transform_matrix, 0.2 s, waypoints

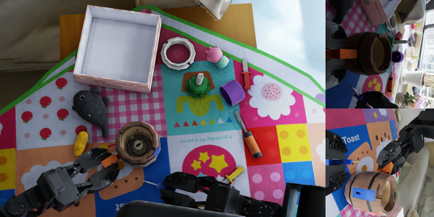R 204 0 56, 33 84 -44, 93 -37 -1, 10. L 275 128 67, 42 -78 -47, -88 -48 1, 16. Camera 144 16 1115, 23 -2 -97, -9 -100 0
right matrix: 0.174 0.929 0.327 0.204 0.407 -0.370 0.835 0.000 0.897 -0.012 -0.442 0.056; gripper: 0.010
left matrix: 0.232 -0.876 0.422 0.275 -0.408 -0.481 -0.776 0.128 0.883 0.008 -0.469 0.067; gripper: 0.016

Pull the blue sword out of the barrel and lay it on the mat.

right matrix: 0.169 0.931 0.324 0.202 0.409 -0.365 0.836 0.028 0.897 -0.009 -0.443 0.051; gripper: 0.000
left matrix: 0.228 -0.878 0.421 0.275 -0.413 -0.479 -0.774 0.128 0.881 0.003 -0.472 0.066; gripper: 0.000
